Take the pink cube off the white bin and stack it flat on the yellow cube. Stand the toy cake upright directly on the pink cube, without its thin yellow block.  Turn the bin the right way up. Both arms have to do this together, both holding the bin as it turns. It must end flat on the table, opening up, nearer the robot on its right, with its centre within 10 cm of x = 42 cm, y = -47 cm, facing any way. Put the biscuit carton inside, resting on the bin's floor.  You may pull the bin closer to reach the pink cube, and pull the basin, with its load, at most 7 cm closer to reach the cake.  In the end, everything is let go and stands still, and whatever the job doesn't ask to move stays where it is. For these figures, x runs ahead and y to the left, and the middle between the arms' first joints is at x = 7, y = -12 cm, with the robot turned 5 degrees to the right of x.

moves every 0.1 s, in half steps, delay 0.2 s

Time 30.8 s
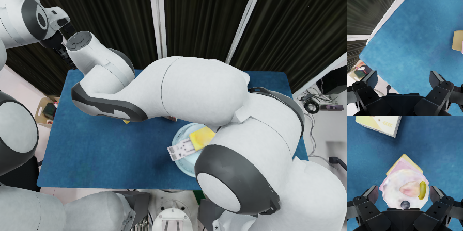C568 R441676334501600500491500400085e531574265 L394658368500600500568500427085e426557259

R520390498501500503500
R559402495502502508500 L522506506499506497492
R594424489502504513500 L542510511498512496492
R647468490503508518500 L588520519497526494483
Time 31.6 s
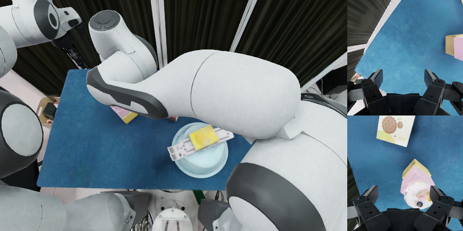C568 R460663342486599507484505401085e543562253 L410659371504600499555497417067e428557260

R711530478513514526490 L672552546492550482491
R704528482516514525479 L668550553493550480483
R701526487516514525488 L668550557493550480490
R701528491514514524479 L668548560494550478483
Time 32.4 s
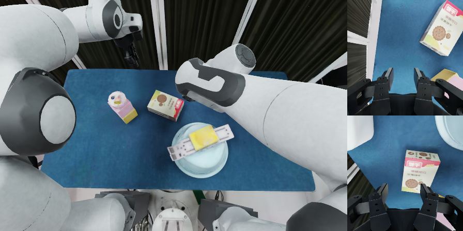C568 R523675346458587525465510407048e557553238 L467672380519598490501489401030e436567277

R679526502511512534489 L675548561499548474490
R673528508510510536479 L676548562500548472483
R672532514510510538488 L676548562500548472491
R669534523509510540479 L666548561500544472484
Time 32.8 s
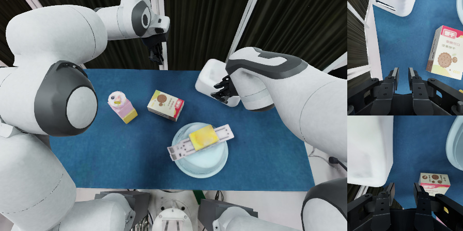C568 R549678346450581531459509409032e564554240 L491677384526596486477492403016e441576286

R671534532511510541489 L652548560501540475491
R661536537512510539479 L619556555500530479492
R651536538513508538488 L588562551500522484500
R618542536512506532490 L549560542500514488500
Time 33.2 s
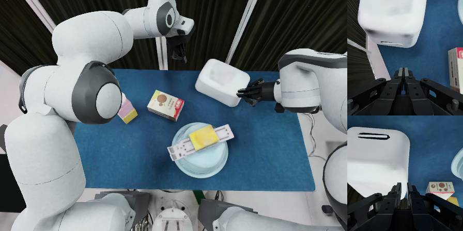C568 R577683347438570536452503412011e576559247 L516683389533592481455498411001e447589296

R590548531510504527500 L523552536500508493500
R551544527510502519500 L503534532
R525534521508500514500 L494516527
R505514519508498509499 L491506523
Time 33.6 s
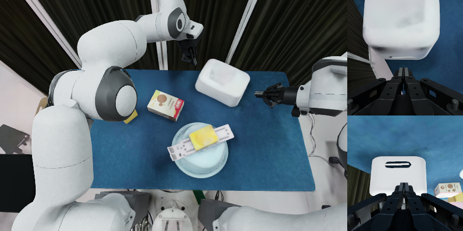C568 R595692349432562540448498414002e588566256 L524691392536591479449500414001e452599300

R498494515509498508499 L492502518
R497482512510500506499 L492506514
R497478510510500506499 L492508514
R497480510509500505499 L492510514
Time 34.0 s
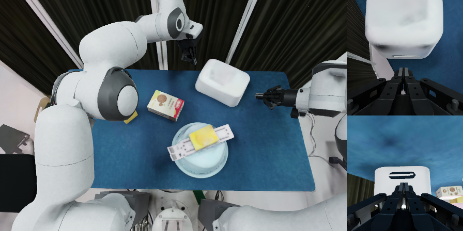C568 R596696350431561539449497414002e592571260 L524691393537591479449501414001e452601301

R496480507509500505499 L492510514
R496482507509500505499 L492510514
R496482507509500505499 L492510514
R494482506509500505499 L492510514
R494482506509500505499 L492508514
R494482506509500505499 L494504515
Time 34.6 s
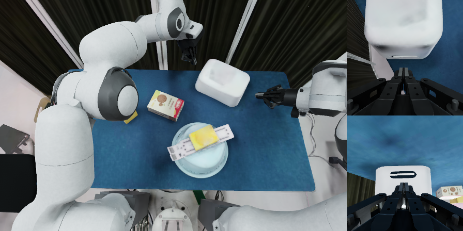C568 R596696351431561539449497414002e592571260 L524691392536591478448500415001e452602301

R496482507509500505499 L495498513
R496482507509500505499 L495494509
R496482507509500505499 L496492507
R497484505509500505499 L497492505
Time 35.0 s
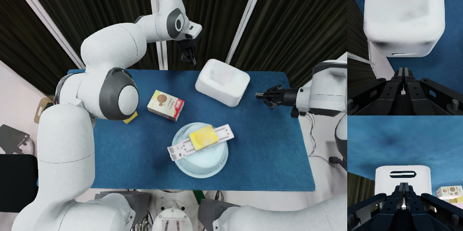C568 R596696351431560539449498414002e592571260 L523693394537590478448500415001e452604302

R497484505509502505499 L497494505
R499484506507502504499 L497494505
R499486506506502506499 L497494505
R497486505506502506499 L497494505
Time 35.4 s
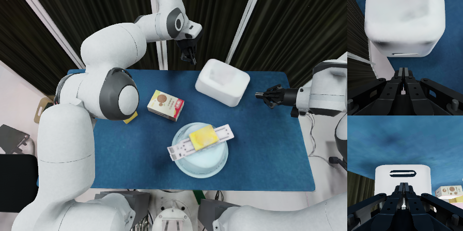C568 R596695351430560539450498414002e592571260 L523692394536590478448500415001e452604302

R497486505506502506499 L497494505
R500486504507502504499 L498496503
R500486504507502504499 L498496503
R500486504507502504499
R500486504507502504499
R500486504507502504499
R498486503504502505499
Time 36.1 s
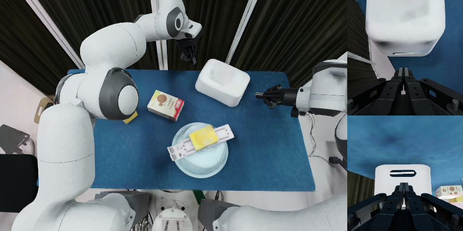C568 R596695351430560540450499414002e592571260 L523692394536591478448501415001e451604302

R500490500
R500492500
R500494500
R499494502
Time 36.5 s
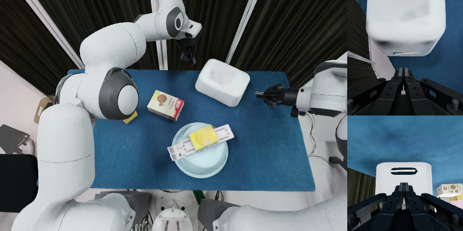C568 R596694351430558541449499414002e592571259 L523692394536591478449500414001e451604302

R499494502
R492502507 L508508493
R485508510 L516514488
R475518516502498501499 L524522482500498500499
R467528520 L532528477
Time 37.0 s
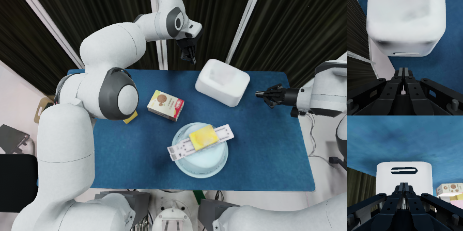C568 R595694352429558541449499414002e592571260 L524692394537590478449500414001e452604302

R463534525 L537528473
R462536526 L539526472
R469534526 L533518475
R477528524 L524512482
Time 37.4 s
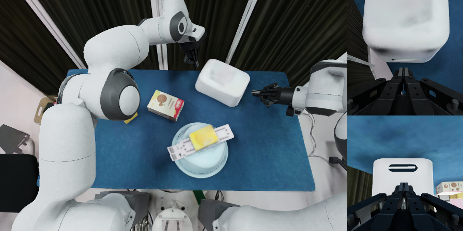C568 R590695354428555541450499413002e592572261 L528696391537590477449499414001e453605302

R480522523 L521506484
R480518523 L521504484
R473516526 L525502480
R467516529 L533502475
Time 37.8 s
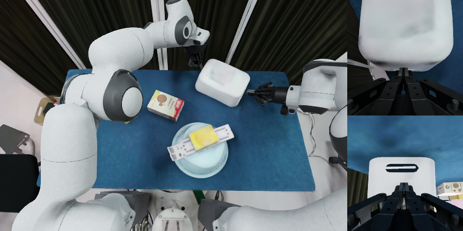C568 R586697356428555541450499413002e591573262 L532697389537590477449499414001e454605302

R460516530 L539502469
R451516534 L547502462
R450506531 L546492460
R450496527 L546482457
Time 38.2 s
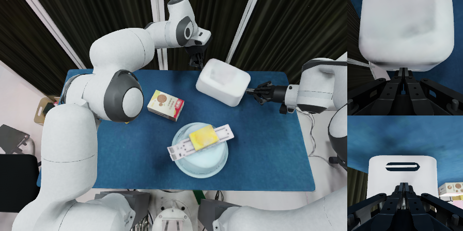C568 R587697357429556542449500414002e591573263 L533697390536591479450500413001e455605302

R450468519 L547456451
R451442513 L548428445
R455416490 L552406422493500492499
R456400463 L556394398489502487499
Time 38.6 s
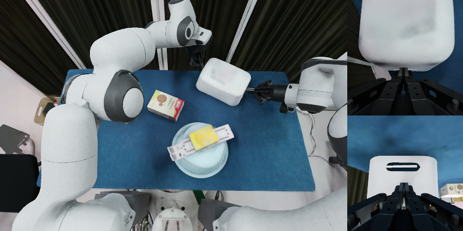C568 R587695358430557543449501414002e590571261 L533695390536591481451501413001e455602301

R462406425497496505499 L563406363477502468499
R465416397497494510499 L568422338465504452499
R463436388497492512499 L567448328458506437499
R460452394499490513499 L564468334456506428499
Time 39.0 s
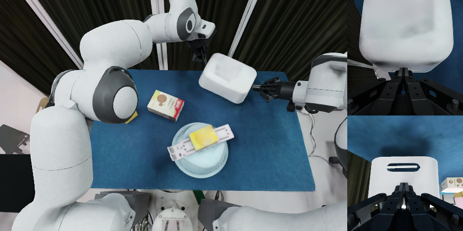C568 R591684352432557546446503416002e586565254 L536681384543587477452501412001e450595298

R454466411499490513499 L560482352457504427499
R451472428502488513499 L558486372460502429499
R449478448500488512499 L558490395467502442499
R448482463499488509499 L560490412472504452499
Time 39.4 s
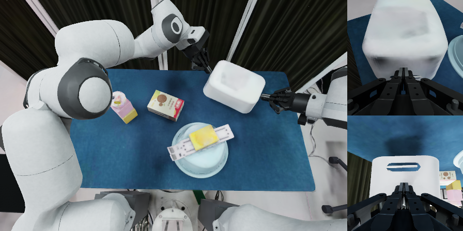C568 R594679338430553548445502416002e585559245 L539678368567563462451500413001e439592298

R447486476498488508499 L559490430481504466499
R443486486497486505499 L557486441486504476499
R440488491497486505499 L554484446489504482499
R439488493497486505499 L552484447493504484499
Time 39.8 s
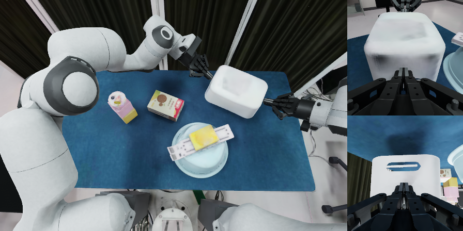C568 R595678334429551548445502417002e584558243 L540679364576549458452500413001e433595300

R439488493497486505499 L552484447492504486499
R439488493497486505499 L550486446492506486499
R439488493497486505499 L550488446492506486499
R438488495497486505499 L550488446494506487499
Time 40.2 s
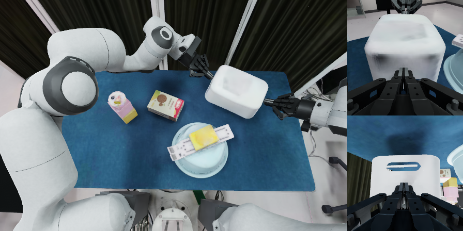C568 R595678334429551548445502417002e584558243 L540678364577548458452500412001e433595300

R438486495497486505499 L550486446494506487499
R438482495497486505499 L550484446494506487499
R441476494493486508499 L553476445488504489499
R442470492490488510499 L553470445484504491499
R447462492479488516499 L556462442476504498499
R449456492469488521499 L559456442467504504499
R457452494460490530499 L563452442456504512499
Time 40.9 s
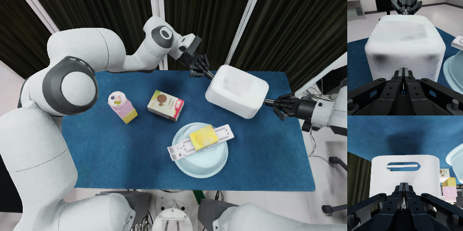C568 R595676333428551547445500416002e584558242 L540677363577547456452498413001e433595300

R463450497453490533499 L568454442450504519499
R467454497446492542499 L572458442439504525499
R472460500439492550499 L577464443431502527499
R478470499434496559499 L583470444423500525499
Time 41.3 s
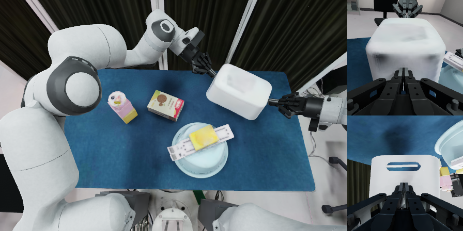C568 R596669330421549538447477419002e586558242 L542669361573544447454474415001e436596300

R482480499431498564499 L588474444417496524499
R484488495432502567499 L595478444413490519499
R486494492431506568499 L599474444409484517499
R487498490431512568499 L600474442409476514499
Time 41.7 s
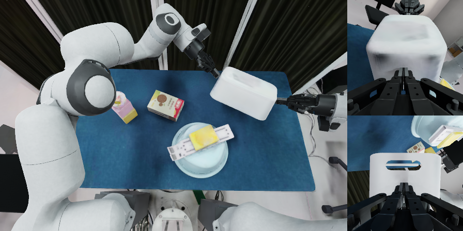C568 R600662327411534530455440434002e592562245 L545665357567535435464438430001e441602303

R487496490432518569499 L597472440408472516499
R485498494432528569499 L593476436410468520499
R483498493432532567499 L589484429413464524499
R483502490429538563499 L582494422416458530499
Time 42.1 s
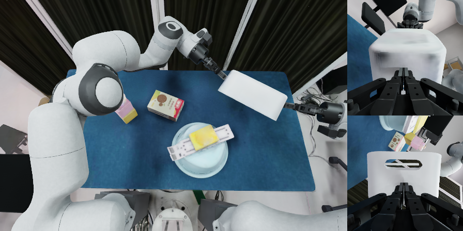C568 R605662322407513534474411463002e600568247 L553663354574512434480410461001e443607304

R479504484427540559499 L572498415417456535499
R476504477425542554499 L565496408422454543499
R472502472421544549499 L558496404425452549499
R469508470416544542499 L551506400428454558499
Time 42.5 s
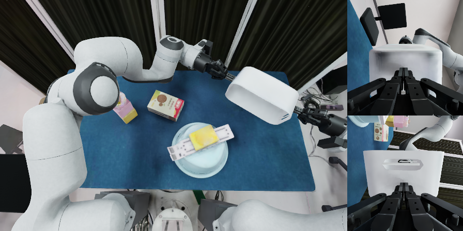C568 R612663318416501554498400499002e603568245 L561663352587498451498400499001e441602302

R468514472413544535499 L545520394431456564499
R462522474411540530499 L538540390434460570499
R458530476411538527499 L535554391436462571499
R455542479412532525499 L533568394438466575499
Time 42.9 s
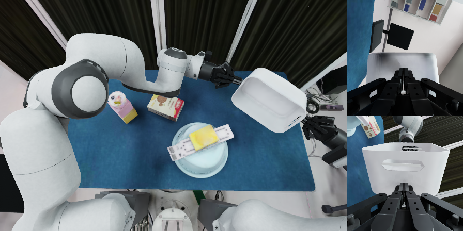C568 R619667312432513572521409537002e597562238 L567664347596508473518409537001e441588296

R450550483412526525499 L532574401440470576499
R443560486411518527499 L530580409440476576499
R436570486410508529499 L527582416439480573499
R433578489414500529499 L524586422442488568499
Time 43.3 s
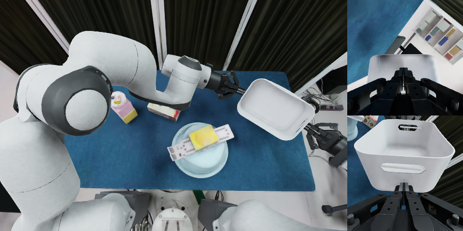C568 R625675307447543573544440567002e588556232 L571675340590540483540442571001e450578287

R431582492420494530499 L527586430444492560499
R433582501432490530499 L530582439450496550499
R439586506440488532499 L535578447454498540499
R441588510451488529499 L540576451461500528499
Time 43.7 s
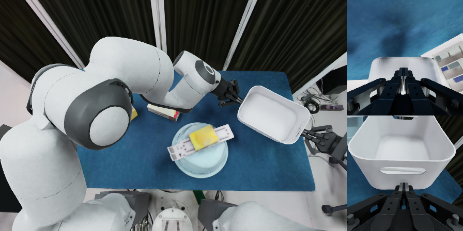C568 R625685303445561557553473580002e588557235 L570687335574562474549477584001e459579285

R442590513456488528499 L542574455464502518499
R440580516468486523499 L544566460472502512499
R439570518475486520499 L542556464480502507499
R438550520482486515499 L542538467486502501499
